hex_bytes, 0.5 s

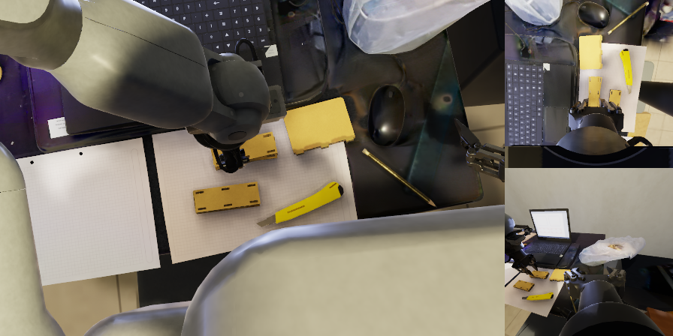R 318 880 227, -32 59 75, 93 3 37, 89. L -35 1039 201, 0 100 0, 25 0 -97, 35. Camera 1071, 0 99 17, 100 0 0

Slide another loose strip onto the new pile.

800800800800800800000738928780812802860BB0
